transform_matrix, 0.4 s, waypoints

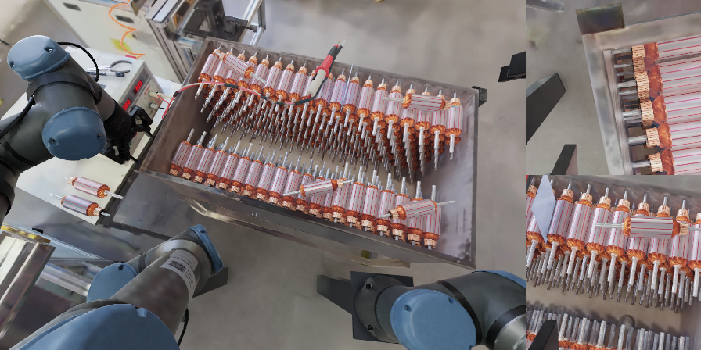R 373 -375 484, 51 -2 -86, -3 -100 1, 88. L 347 364 209, -1 -3 -100, 93 -36 0, 72. Camera 82 -8 793, 34 7 -94, 8 -100 -4
right matrix: 0.861 -0.030 0.508 0.373 -0.023 -1.000 -0.019 -0.375 0.509 0.005 -0.861 0.484; gripper: 0.088
left matrix: 0.362 0.932 -0.012 0.347 0.932 -0.363 -0.027 0.364 -0.029 -0.001 -1.000 0.209; gripper: 0.072

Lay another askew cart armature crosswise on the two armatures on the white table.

left matrix: 0.438 0.899 -0.012 0.484 0.899 -0.438 -0.018 0.275 -0.021 -0.002 -1.000 0.219
